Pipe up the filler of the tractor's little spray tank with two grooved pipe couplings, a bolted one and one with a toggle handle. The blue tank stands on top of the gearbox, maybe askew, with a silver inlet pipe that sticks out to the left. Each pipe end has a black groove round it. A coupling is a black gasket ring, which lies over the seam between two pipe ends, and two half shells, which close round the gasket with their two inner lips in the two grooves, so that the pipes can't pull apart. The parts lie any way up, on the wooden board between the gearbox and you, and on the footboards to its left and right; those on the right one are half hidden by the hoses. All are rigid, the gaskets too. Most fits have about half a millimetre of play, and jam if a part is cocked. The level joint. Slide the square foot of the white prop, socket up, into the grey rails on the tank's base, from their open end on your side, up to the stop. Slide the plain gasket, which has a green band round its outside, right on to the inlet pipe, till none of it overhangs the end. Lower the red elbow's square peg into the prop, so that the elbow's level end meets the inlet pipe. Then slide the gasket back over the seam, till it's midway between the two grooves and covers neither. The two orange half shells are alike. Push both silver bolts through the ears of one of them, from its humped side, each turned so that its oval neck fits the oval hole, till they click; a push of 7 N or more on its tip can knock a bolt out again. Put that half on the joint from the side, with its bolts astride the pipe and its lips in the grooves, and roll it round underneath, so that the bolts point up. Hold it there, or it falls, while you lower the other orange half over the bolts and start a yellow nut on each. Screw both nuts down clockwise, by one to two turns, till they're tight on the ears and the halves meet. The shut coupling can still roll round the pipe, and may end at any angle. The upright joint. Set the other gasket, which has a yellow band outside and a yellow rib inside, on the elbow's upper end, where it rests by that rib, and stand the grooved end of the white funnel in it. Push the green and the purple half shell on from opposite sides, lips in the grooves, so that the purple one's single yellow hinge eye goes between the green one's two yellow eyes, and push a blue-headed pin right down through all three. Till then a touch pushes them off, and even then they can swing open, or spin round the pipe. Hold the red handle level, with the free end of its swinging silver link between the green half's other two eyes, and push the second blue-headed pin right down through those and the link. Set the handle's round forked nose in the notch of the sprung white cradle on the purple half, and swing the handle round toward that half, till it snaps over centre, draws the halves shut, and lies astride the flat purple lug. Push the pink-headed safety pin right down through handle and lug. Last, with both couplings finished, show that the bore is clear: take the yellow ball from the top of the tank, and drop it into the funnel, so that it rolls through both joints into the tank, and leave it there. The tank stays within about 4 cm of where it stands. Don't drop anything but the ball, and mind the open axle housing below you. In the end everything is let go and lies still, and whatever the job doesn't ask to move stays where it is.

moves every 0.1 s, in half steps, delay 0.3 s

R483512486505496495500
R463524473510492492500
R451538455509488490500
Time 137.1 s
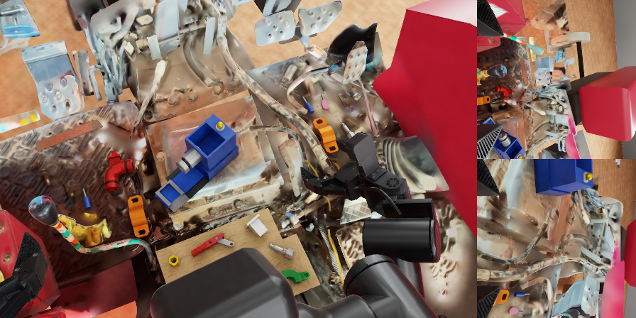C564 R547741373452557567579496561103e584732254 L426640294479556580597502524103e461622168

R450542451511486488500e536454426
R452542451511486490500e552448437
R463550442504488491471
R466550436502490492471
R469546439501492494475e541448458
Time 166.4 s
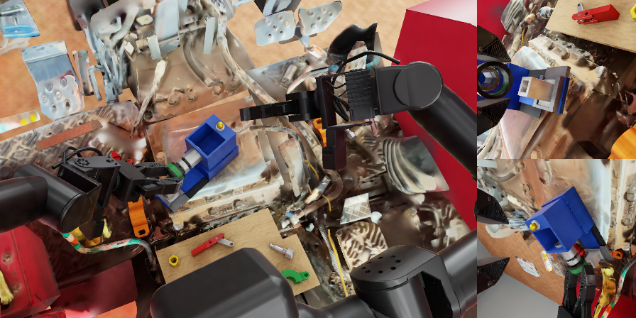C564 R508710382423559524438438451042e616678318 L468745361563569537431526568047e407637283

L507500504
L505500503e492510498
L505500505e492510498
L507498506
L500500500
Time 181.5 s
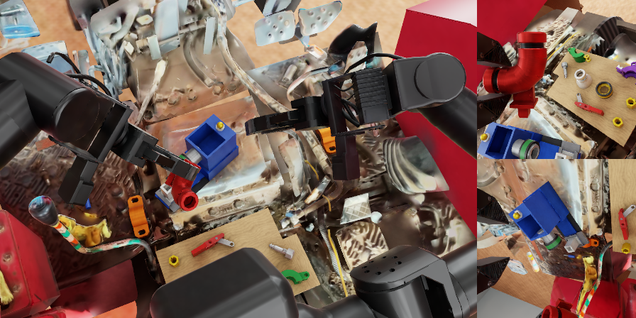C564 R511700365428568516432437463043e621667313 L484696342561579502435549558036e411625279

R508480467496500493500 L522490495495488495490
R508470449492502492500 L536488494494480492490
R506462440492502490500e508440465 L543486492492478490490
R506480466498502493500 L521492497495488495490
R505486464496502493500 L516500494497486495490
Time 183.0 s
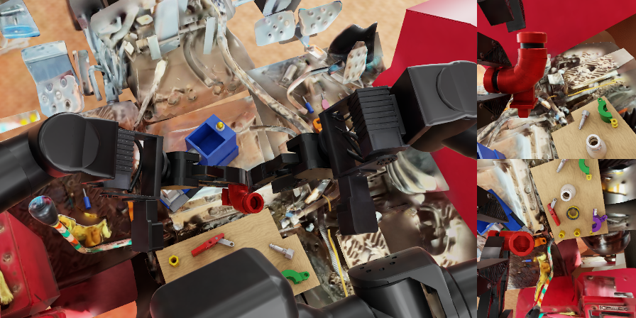C564 R512682327446584503417448482047e623639300 L504695336571568519429568520036e408619270

R494510484
R495508486499500496500
R495506488497500495500
R495508488
R497508489497500497500
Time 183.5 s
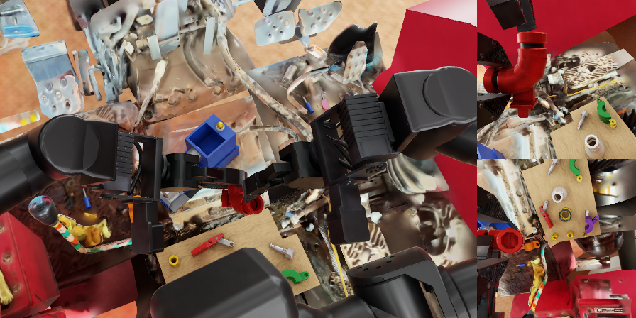C564 R511684323449586501415450484047e622635300 L504695336571568520429568520036e408619270

R498506491
R499502498
hold
hold
hold
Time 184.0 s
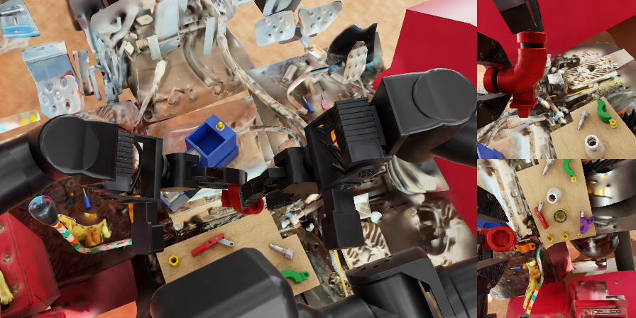C564 R510685322451587499414452485047e621633300 L504695336571568520429568520036e408619270

R497514497
R493524496
R491528496
R490526498
R494518499e498502508
R494514499
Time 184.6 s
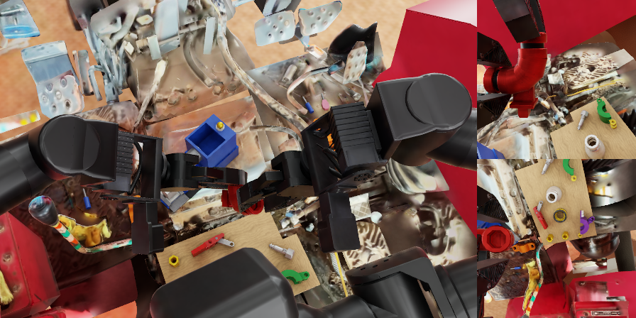C564 R508689321451587499414451485047e620632301 L504695336571568520429568520036e408619270

R494514499
R494514499
R494512499
R496510499
R498510500
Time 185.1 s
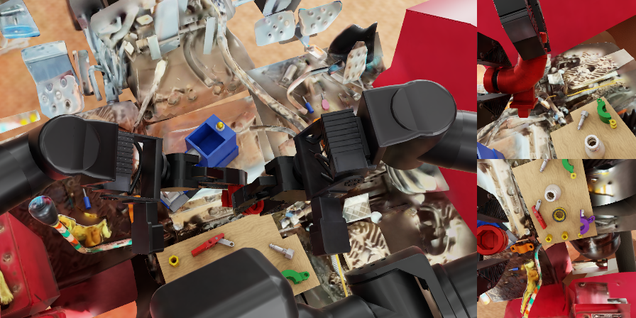C564 R507692321451587499414451485047e619632302 L504695336571568520429568520036e408619270

R496510499
R498506500500500500460
R500504500500500500460
R500502500500500500463
R500500500500500500465
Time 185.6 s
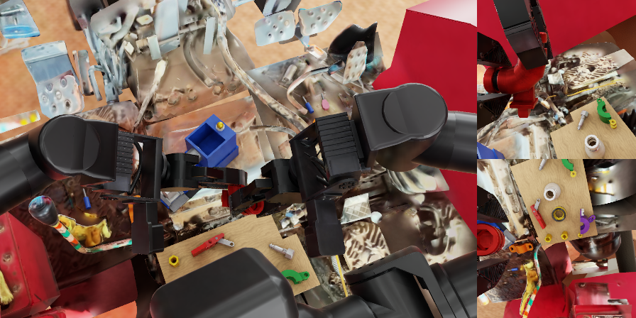C564 R506694321451587499414452485038e618631303 L504695336571568520429568520036e408619270

R500500500500500500465
R500500500500500500465
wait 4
L500500500500500500514
L500500500500500500513
L500500500500500500511
L500500500502500500505
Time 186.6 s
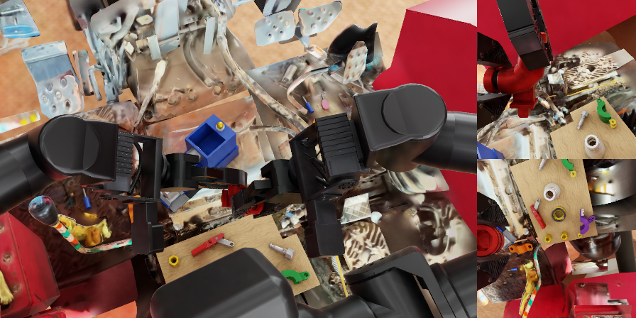C564 R506694321451587499414451485036e618631303 L504695336571568520429568520036e408619270

hold
hold
hold
hold
hold
